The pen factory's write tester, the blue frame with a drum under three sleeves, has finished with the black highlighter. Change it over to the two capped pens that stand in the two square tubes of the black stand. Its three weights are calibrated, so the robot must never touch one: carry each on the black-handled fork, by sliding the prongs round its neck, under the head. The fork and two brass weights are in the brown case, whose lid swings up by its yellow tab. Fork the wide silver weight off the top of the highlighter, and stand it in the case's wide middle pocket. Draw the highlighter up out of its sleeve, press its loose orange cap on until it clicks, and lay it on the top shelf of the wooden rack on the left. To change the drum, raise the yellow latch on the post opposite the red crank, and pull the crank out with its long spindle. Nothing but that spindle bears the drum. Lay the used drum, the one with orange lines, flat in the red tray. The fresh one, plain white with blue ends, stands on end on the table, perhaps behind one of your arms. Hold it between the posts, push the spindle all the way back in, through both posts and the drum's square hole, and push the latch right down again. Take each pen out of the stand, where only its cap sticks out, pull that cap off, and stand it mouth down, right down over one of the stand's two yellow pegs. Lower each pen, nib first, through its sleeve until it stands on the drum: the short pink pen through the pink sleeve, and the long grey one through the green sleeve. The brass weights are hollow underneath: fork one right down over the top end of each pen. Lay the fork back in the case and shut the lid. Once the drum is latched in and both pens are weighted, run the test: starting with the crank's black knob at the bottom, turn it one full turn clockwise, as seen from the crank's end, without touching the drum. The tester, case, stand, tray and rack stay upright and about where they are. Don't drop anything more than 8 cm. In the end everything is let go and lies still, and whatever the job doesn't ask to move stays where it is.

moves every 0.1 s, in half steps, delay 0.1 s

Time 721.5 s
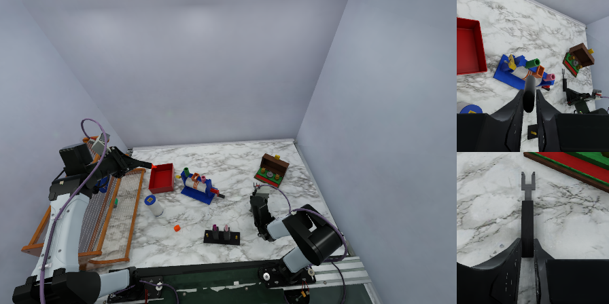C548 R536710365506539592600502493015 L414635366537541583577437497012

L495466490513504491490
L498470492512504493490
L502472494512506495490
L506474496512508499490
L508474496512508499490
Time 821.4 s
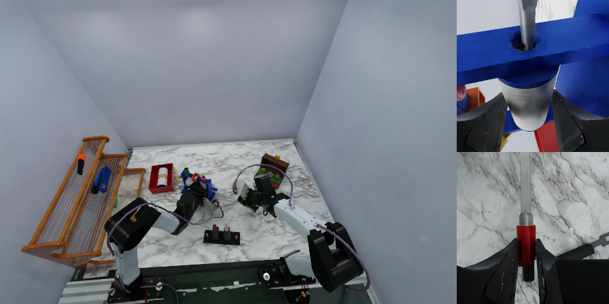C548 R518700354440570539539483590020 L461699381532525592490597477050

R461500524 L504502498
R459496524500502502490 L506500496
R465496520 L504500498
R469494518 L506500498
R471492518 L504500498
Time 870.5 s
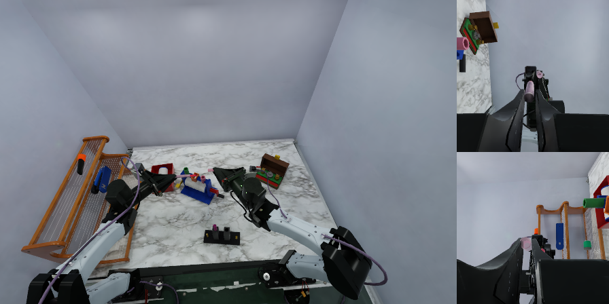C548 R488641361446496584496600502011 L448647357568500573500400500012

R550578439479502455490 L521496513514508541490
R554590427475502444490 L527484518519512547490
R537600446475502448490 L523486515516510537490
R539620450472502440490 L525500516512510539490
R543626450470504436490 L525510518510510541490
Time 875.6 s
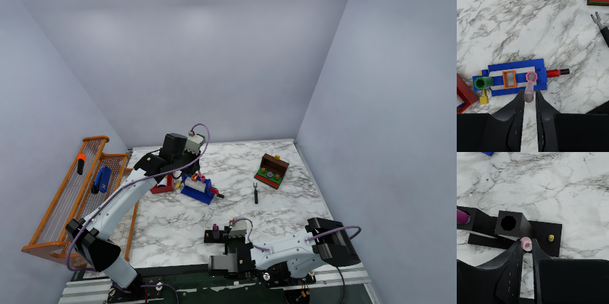C548 R502696317485548587599511511011 L469652373539565565586500449012

R543512521513504479490 L504498504
R543512519513504479490 L504494502
R543512519513504479490 L504494500
R543512519513504479490 L504496500
R543512521513504479490 L502496500
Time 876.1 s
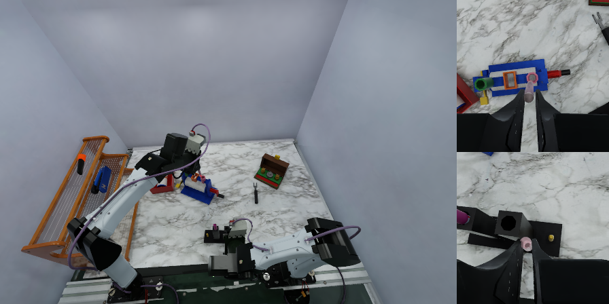C548 R502696317485548587599511511011 L469652374538565565586500449012

R543512521513504479490 L502496500
R543512519513504479490 L502496500
R543512519513504479490 L502496500
R543512519513504479490
R543512521513504479490 L502496500
R543512521513504479490
R543512521513504479490 L502496500
R543512519513504479490
R543512519513504479490
R543512519513504479490
R543512521513504479490
R543512521513504479490
R541510518513504479490
R537508518511502481490
R537508516511502481490
R537508516511502481490
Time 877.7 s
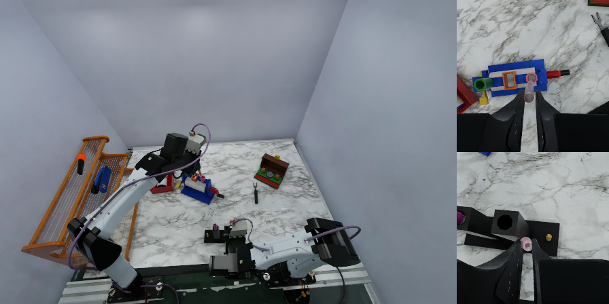C548 R503697317486547587599510511011 L469652374538565565586500449012

R535508516511502483490
R535506516511502483490
R535506516511502483490
R533506514511502483490
R533506514511504485490
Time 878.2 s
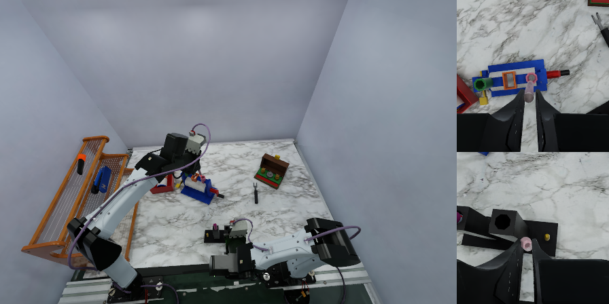C548 R504697317486547587599509511011 L469652374538565565586500449012

R533506514511504485490
R533506516511504485490
R533506516511504483490
R533506516511502483490
R533504514511502483490
R533506514511502483490
R533506514511504485490
R533504516511504485490
R533504516511504485490
R533504514511502483490
R533506514511502483490
R533506514511504483490
R533506516511504485490
R533504516511504485490
R533504516511504485490
R531504514511502485490
R545506521515504479490
R553506525518504473490
R560506528520506471490
R557504525518504471490
R549504519516502475490
R543506515511502477490
R533506510509502481490
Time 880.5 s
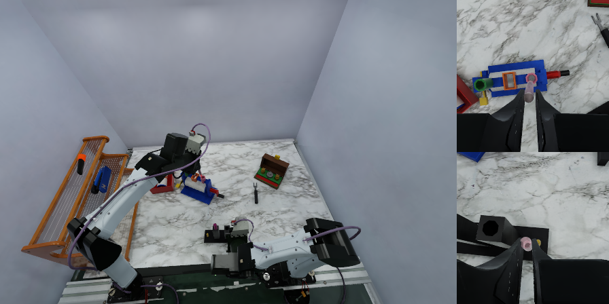C548 R507697319490544589599504509011 L469652374539565565586500449012

R526504508507500484490
R520504503505500488490
R516504503503500490490
R510504501500500494490
R508504500500500494490
R510504501500500494490
R510502501500500494490
R510504501500500492490
R510504501500500492490
R510504501500500494490
R510504501500500492490
R510504501500500492490
R510504501500500494490
R510504501500500494490
R510504501500500494490
R510504501500500492490
R510504501500500492490
R510504501500500492490
R510504501500500494490
R510504501500500494490
R508502500500500494490
R510504501500500494490
R510502501500500494490
R510504501500500494490
R510504501500500494490
R510504501500500494490
R510502501500500494490
R510502501500500494490
R508502500500500494490
R508504500500500494490
R508502500500500494490
R508502500500500494490
R508502500500500494490
R508502500
R508502500
R506502500
R504502500
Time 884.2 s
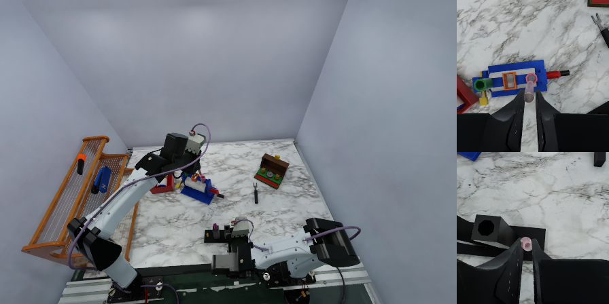C548 R508698319491544589600502509011 L469652374539565565586500449012

hold
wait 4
R502502508 L502510502498500500490
R503506518 L504520504496500502490
R503506518 L506530508494500504490
R503506512 L505538510492500506490
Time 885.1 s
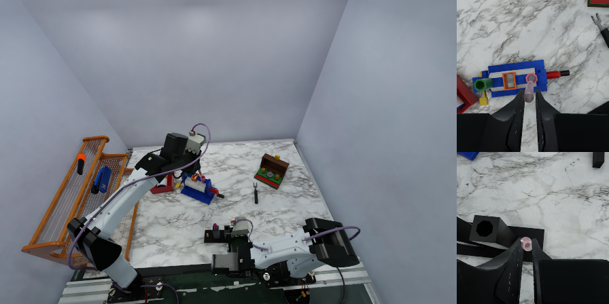C548 R508698320492544590600501509011 L469652374539565565586500449012

R502506504 L507546512490500505490
R502506500 L507550512490500505490
R504506500 L507546510490500505490
R504506500 L505542510492500506490
R506506498 L505542510492500506490
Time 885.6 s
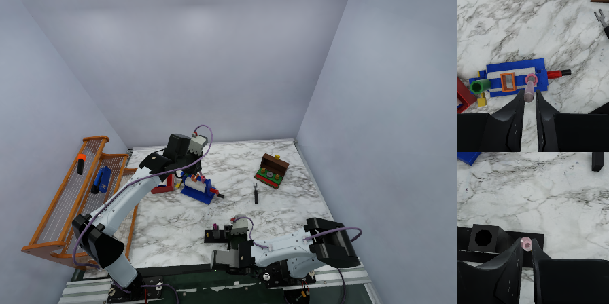C548 R508698322492543590600501508011 L470656375537567564586500449012

R506506498 L505544510490500505490
R506506498 L506542508492500506490
R506506498 L506538506492500506490
R506506500 L502534504492500504490
R506506500 L502530502494500504490
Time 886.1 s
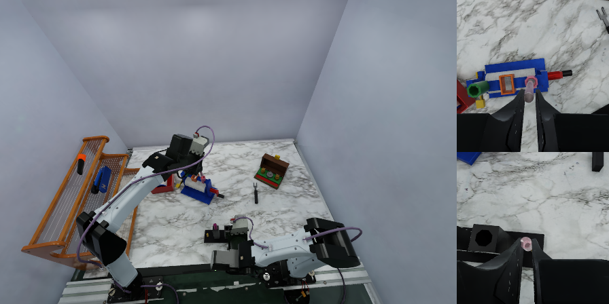C548 R508698322492543590600501508011 L470658376537569563586500449012

R504506500 L502528502494500504490
R504506500 L502528502494500504490
R504506498 L502528502494500504490
R504506498 L502528502494500504490
R504506500 L502528502494500504490
R504506500 L500528502494500504490
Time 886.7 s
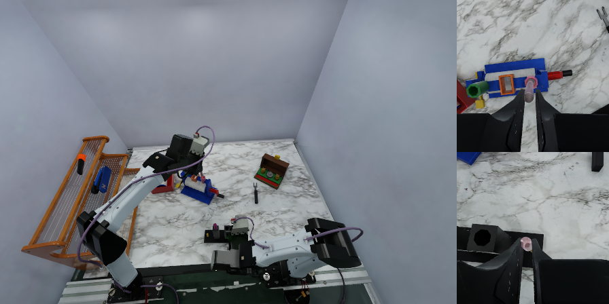C548 R508698322492543590600501509011 L470658376537569562586500449012

R504506500 L500522502494500504490
R504506500 L500514500
R504506500 L498508498
R502506500 L498504498
R500504500 L496504498
